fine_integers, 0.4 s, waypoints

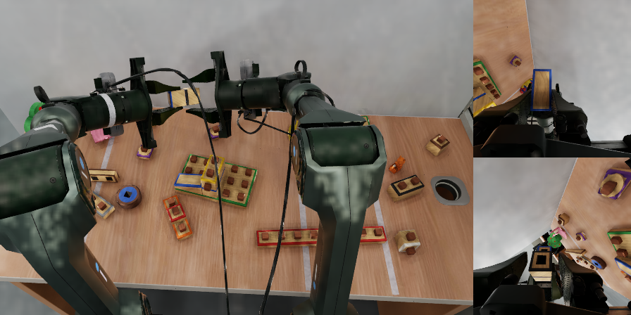R 433 94 159, 25 91 -33, -60 -12 -79, 52. L 410 126 173, 65 -64 -41, 61 11 78, 31. Camera -112 -31 712, 58 3 -81, 6 -100 0
43279,9357,15890,-17411,7922,2081,5234,41008,12554,17258,15733,12280,1640,3103

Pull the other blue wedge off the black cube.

43617,9655,15686,-17448,8018,1980,1256,41011,12572,17244,15755,12280,1631,0
